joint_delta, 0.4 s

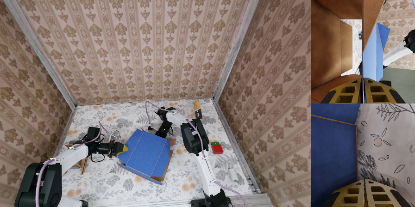R joints 21 139 110 -66 -29 -40, 382 -70 16, -26 42 -87, 80 -41 -44, 0. L joints -8 89 46 -23 71 -19, 264 110 156, 0 -96 -29, -11 -29 95, 3. Camera -89 -35 896, 67 -4 -74, -7 -100 -1

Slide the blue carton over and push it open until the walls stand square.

R502501501492494499500 L495506498537484487497
